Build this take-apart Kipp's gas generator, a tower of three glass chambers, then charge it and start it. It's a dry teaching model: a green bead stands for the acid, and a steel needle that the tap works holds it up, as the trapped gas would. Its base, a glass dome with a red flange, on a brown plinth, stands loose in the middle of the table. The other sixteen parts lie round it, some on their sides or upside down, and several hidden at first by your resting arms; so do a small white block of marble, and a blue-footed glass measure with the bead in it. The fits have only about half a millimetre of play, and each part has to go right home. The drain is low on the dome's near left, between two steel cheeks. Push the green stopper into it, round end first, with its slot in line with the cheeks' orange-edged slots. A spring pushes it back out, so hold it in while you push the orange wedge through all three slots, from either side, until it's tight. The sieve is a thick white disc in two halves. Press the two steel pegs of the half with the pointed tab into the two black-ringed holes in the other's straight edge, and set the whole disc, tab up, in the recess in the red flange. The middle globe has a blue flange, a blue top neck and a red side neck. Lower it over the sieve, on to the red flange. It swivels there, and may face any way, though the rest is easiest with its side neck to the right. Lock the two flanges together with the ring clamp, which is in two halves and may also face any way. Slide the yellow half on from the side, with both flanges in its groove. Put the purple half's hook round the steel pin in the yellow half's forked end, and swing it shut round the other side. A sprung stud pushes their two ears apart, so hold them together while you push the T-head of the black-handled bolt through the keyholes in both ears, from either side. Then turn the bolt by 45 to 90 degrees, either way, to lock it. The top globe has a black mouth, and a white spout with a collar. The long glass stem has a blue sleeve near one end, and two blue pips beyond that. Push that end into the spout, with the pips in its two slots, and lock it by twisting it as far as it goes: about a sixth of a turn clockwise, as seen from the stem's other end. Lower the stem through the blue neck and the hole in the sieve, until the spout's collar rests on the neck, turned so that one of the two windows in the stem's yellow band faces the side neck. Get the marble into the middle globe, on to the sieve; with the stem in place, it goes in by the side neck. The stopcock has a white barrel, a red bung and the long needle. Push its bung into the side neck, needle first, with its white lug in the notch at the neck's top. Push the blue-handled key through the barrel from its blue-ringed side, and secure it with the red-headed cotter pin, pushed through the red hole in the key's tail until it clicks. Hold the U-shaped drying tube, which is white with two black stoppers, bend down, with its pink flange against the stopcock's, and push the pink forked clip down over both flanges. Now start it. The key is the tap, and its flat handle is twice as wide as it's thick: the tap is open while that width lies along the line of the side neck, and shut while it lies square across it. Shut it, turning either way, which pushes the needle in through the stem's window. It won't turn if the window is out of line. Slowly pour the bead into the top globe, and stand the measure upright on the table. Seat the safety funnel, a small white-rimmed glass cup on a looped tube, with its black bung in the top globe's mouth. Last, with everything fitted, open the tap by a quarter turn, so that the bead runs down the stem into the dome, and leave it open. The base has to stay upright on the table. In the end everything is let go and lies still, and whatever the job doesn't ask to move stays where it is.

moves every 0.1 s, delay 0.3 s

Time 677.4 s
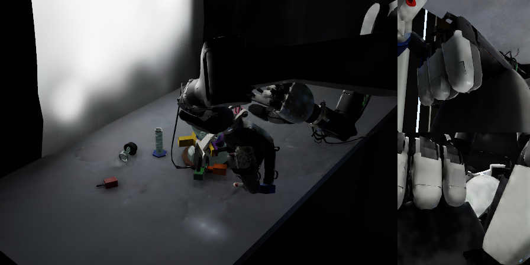C530 R532642531408538505535580549044 L531661470559529425558549565034

R509497477508492499500 L495498498490498502490
R509496478510492500496 L494497500490497503490
R511495475513491501500 L493495500486496504490
R511492474515491503500 L489494504485495506490
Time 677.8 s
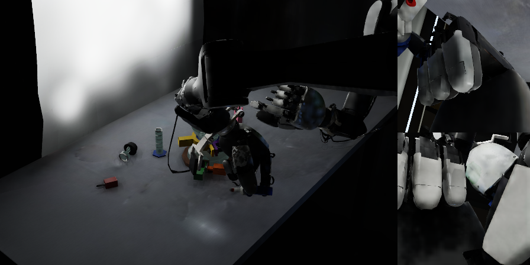C530 R536642520409541497531574560044 L529660468561520423555560558034

R509491476516492504500 L489493509486494507490
R506491482516493505500 L488489517489494508490
R504490486516494506500 L487487523491494509490
R501489491516496507495 L486484530495494509490
